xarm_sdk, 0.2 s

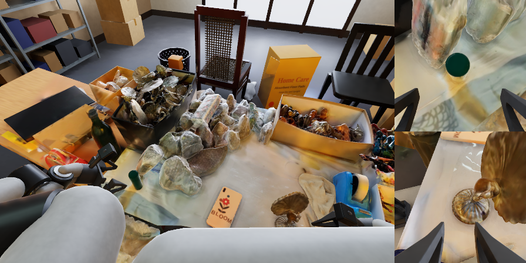R 253 -280 88, 21 74 -64, 96 -28 -1, 32. L 417 333 120, 37 -55 -75, -82 -57 1, 89. Base. Camera 65 61 695, 70 1 -72, 0 -100 -1
right.set_servo_cartesian([253.1, -279.6, 88.2, -179.0, -50.4, 73.2])
right.set_gripper_position(304)
left.set_servo_cartesian([416.8, 332.8, 119.9, 179.5, -41.4, -55.1])
left.set_gripper_position(839)
base.move(0.0, 0.0, 0.0)

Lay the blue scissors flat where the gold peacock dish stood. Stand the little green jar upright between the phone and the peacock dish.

right.set_servo_cartesian([251.9, -283.4, 92.8, -181.0, -46.8, 81.6])
right.set_gripper_position(318)
left.set_servo_cartesian([416.7, 332.8, 119.9, 179.5, -41.4, -55.1])
left.set_gripper_position(850)
